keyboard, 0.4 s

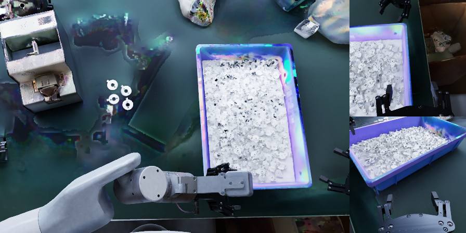R 434 836 69, -77 40 49, 54 0 84, 71. L 177 791 13, 78 62 -1, 4 -6 -100, 71. Camera 899, 6 97 22, 100 -6 0

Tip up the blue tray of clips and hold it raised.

L> d4 f17 w3 x42
